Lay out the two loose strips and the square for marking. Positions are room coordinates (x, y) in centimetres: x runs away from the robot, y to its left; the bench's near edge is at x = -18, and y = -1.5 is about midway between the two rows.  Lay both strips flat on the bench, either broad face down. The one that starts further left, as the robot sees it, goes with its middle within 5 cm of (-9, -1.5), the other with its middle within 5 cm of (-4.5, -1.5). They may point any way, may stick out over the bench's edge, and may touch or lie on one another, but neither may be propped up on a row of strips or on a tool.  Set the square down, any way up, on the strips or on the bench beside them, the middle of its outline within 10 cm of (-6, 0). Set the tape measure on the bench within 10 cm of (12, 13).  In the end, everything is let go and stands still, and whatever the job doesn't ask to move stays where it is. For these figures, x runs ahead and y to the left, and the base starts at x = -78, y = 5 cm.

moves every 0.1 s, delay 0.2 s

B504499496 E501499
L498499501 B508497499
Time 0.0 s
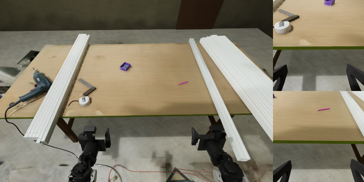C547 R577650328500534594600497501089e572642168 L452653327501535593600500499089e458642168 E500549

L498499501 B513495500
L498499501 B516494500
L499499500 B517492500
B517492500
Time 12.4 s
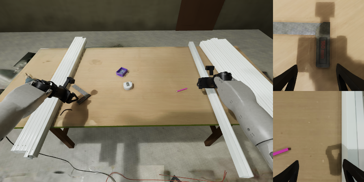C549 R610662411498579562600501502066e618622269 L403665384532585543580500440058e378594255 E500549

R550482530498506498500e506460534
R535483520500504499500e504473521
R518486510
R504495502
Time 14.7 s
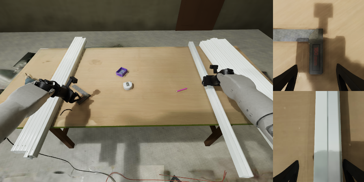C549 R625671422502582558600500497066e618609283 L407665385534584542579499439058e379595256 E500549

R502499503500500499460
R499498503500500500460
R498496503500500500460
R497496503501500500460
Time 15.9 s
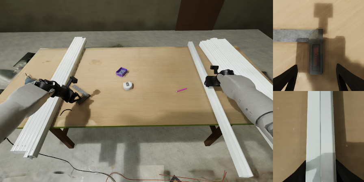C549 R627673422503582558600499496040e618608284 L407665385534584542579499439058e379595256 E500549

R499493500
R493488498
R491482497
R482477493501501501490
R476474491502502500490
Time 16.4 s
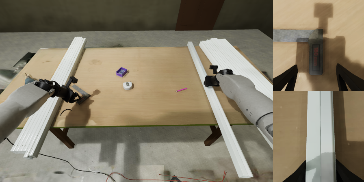C549 R625671421504582557600499496040e619609283 L407665385534584542579499439058e379595256 E500549

R463475487503503501490e508513482
R454477484503504503490e504515482
R447480480503505506490
R445484479504506508490
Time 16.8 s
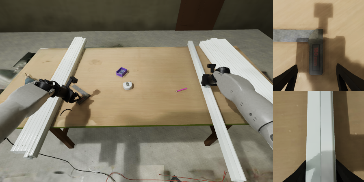C549 R614665415506583556600500490040e621614277 L407665385534584542579499439058e379595256 E500549

R443490477505507512490
R436495476505506517490e488525478
R436496475505506521490e492522475
R443493476507506522490
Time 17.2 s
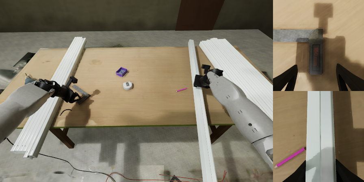C549 R596660406502581558597511480040e616624269 L407665385534584542579499439058e379595256 E500549

R453489478509507522490
R454491477509508523490
R449495473509507525490
R444496470509506526490
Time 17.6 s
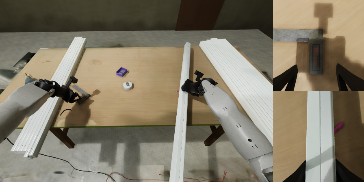C549 R575659397485574565587541473040e611634257 L407665385534584542579499439058e379595256 E500549

R443496466509504524490
R447494463509504523490
R455495461509504520490
R459497459509503517490
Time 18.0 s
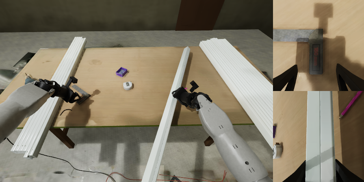C549 R556660384471561574568567471040e603644242 L407665385534584542579499439058e379595256 E500549

R464502460507501512490
R468506462505501509490e482510457
R477507470504500506490e485507466
R482506477504500504490
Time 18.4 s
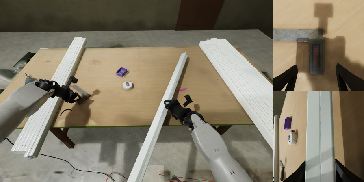C549 R543664368464550579554580474040e597650224 L407665385534584542579499439058e379595256 E500549

R488503487504500503490
R492502494503500502490
R494499499503500503490
R495497501502500503490
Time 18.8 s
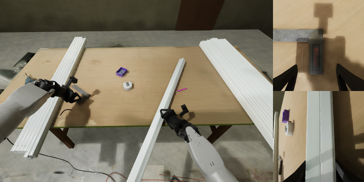C549 R538670360464548580552581475040e594651214 L407665385534584542579499439058e379595256 E500549

R495495501502500503514
R495494501502500502507
R495494501502500502506
R496496500
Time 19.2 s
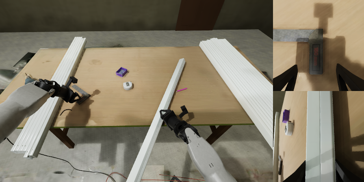C549 R537671360463547581552582476044e593651213 L407665385534584542579499439058e379595256 E500549

R497496500
R498497499
R498499499
hold
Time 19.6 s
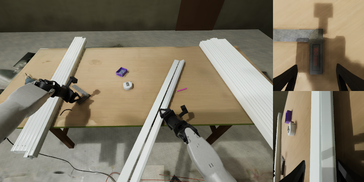C549 R537669360463545581551583477047e593651213 L407665385534584542579499439058e379595256 E500549

hold
hold
hold
R502504499499500500486
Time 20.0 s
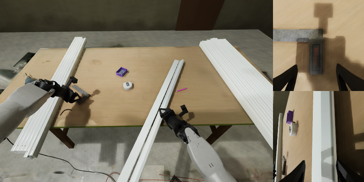C549 R537669360463544582550584478047e593651213 L407665385534584542579499439058e379595256 E500549

R504506499499500500486
R504508498500500500460
R505509497500500499468
R505506497499500499482
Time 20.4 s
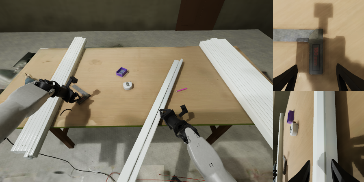C549 R536668360462543582549584478025e593651213 L407665385534584542579499439058e379595256 E500549

R504502498
R503492499
R502486500499500498500
R497479504498499496500
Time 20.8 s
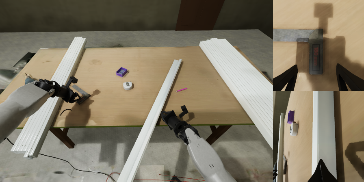C549 R537669360462543582549584478000e593651213 L407665385534584542579499439058e379595256 E500549

R493478509497499494500
R483476520498500493500
R475478527498500492500
R467487532498499492500
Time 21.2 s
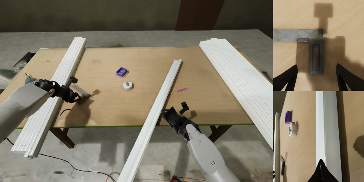C549 R536663361465549580554580474000e592651218 L407665385534584542579499439058e379595256 E500549

R467495536497499491500e464498545
R472506534497500492500e464496538
R470510530498500495500
R478519520498500497500
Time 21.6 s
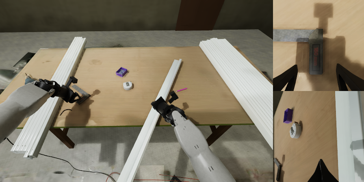C549 R524659373470556578563573472000e583651232 L407665385534584542579499439058e379595256 E500549

R489524514
R499524507
R503524502
R503516500
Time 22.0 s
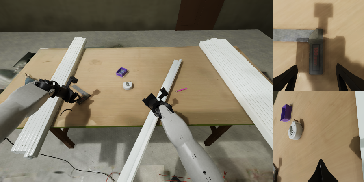C549 R515665380471557577564571471000e574650240 L407665385534584542579499439058e379595256 E500549

R503511500e495501496
R503507500500500498528e495501497
R501506498499500499528
R500505497499499499522
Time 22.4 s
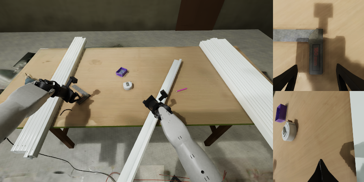C549 R517669381473557577565570471003e574650240 L407665385534584542579499439058e379595256 E500549

R500505497
R501504498
R501504498
R501504499
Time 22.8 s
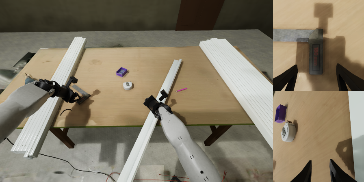C549 R517670381472557577565570471027e573650240 L407665385534584542579499439058e379595256 E500549

R501503499
hold
hold
hold
hold
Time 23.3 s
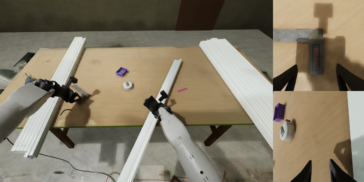C549 R516671381472558577565570471027e573650239 L407665385534584542579499439058e379595256 E500549

R502498499 L501501502
R504497498 L502503504
R509493496 L505510508
R513490494 L508514512
R523484491500500499500 L512521513
R529482487500500497500 L512523512
R537481481500499493505e520502482 L509521510
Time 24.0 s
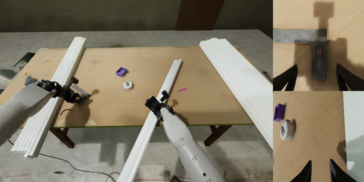C549 R519668379473558576566569471027e576650237 L407669387533584542579499439058e382597258 E500549

R542481476499497490505e523502480 L507518508
R546483472499496488514 L506511506
R549484471500495486512 L504506504
R554487470500495484519 L502502503501500500460
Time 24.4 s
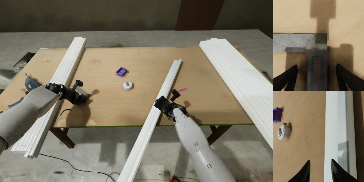C549 R533661371476562575574562472034e584651231 L410677390534584542579499439058e387601262 E500549

R556489470500495483513e538495473 L502501502500501500460
R549492473501495485514e532494473 L503501501500501500460
R541496475501496488508 L502501500500500500472
R523499480500495492506 L503501500500500500472
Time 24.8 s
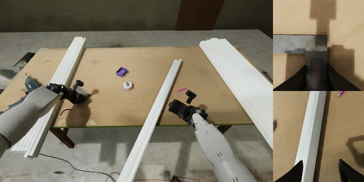C549 R555656361486566574587544478055e600649223 L410678391534584543579499439029e388602263 E500549

R520499487500497494500 L502501500500500500472
R510498495
R502497499 L502500501
R499497501
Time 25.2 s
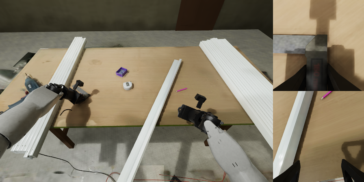C549 R565656354489567573592534482062e609647216 L410678391534584543579499439029e388602263 E500549

R499498500
R500498501
R499498501
R500498500
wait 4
